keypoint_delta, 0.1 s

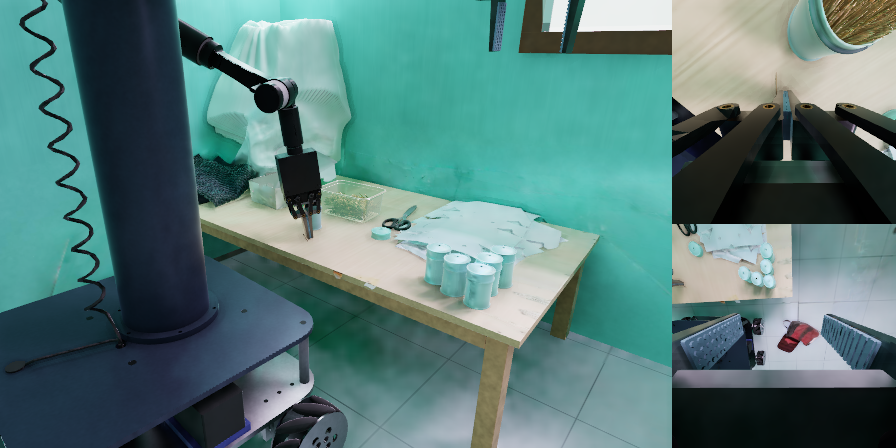R 252 8 641, 1 100 3, 73 1 -69, 84. L -67 436 1064, 13 99 5, 94 -14 31, 0. Camera 452, 0 36 93, 100 0 0

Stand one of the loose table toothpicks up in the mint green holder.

R500500500500500500500500500 L494499498489503496489501496
